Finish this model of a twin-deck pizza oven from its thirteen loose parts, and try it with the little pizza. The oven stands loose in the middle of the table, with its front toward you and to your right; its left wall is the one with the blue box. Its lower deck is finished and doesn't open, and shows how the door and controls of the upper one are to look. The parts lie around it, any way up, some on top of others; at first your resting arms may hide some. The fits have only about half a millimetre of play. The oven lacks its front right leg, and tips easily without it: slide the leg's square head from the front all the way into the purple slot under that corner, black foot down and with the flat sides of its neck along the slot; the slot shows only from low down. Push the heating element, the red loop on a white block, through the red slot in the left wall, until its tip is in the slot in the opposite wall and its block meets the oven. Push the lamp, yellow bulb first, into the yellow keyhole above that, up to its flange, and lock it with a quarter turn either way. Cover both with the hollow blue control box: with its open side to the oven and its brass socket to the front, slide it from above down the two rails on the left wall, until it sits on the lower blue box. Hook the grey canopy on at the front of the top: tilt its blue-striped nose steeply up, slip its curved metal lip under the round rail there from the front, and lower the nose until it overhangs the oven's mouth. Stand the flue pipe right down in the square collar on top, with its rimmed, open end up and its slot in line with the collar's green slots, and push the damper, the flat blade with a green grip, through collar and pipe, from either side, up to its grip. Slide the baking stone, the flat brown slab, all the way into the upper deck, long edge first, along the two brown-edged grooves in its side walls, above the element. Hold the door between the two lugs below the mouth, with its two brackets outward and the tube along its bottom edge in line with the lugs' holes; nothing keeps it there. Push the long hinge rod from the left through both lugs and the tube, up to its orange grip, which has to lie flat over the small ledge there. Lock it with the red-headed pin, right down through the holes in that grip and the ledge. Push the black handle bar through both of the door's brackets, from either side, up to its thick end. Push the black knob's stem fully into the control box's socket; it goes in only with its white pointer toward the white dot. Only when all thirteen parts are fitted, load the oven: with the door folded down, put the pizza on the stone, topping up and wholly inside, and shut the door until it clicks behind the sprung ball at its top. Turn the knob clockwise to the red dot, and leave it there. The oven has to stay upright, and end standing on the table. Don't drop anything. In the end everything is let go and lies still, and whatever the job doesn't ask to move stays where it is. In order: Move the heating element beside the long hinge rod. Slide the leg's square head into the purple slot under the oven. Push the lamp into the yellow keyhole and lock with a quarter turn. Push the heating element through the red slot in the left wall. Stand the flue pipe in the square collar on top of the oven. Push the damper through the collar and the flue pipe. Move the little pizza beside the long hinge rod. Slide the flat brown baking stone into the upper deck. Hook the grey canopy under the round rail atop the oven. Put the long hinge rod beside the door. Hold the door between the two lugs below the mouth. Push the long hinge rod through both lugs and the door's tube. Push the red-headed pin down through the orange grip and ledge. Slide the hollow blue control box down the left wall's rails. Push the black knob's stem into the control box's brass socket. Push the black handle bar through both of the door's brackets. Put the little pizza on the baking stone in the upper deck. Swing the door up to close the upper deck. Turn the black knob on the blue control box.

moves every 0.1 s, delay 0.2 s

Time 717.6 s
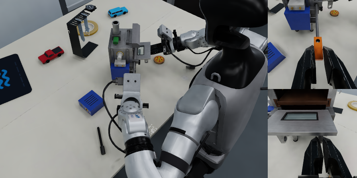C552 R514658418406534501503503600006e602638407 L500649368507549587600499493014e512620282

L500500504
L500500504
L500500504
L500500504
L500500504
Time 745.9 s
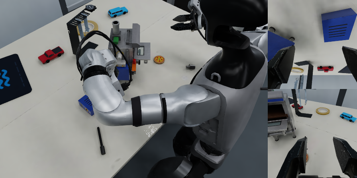C552 R540641440407528524525502597044e620623402 L476661373481596522422499438079e489608322

L485513494497492499500
L488511494497494499500
L490509494498495499500
L492508495498496500500
L493508496498496500500
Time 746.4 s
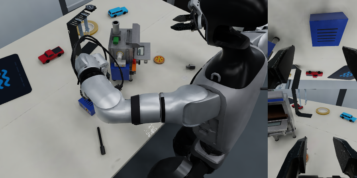C552 R540641440407528524525502597044e620623402 L471666371481597517429498430079e489610324

L493507496498497500500
L492507496499496500500
L494506496499497500500
L497504497
L498502498
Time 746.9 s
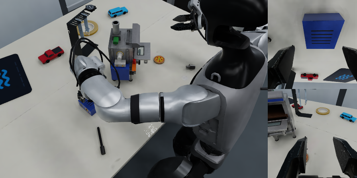C552 R540641440407528524525502597044e620623402 L468669370480597515432497426079e489611325

L499501498
L499501498
L499501498
hold
hold
hold
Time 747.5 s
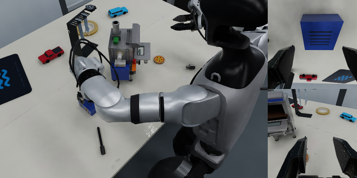C552 R540641440407528524525502597044e620623402 L468669370480597514433497426079e489611326

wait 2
L497506501
L495513501499499500500
L493518501
L493518501
L493516501
L494515502
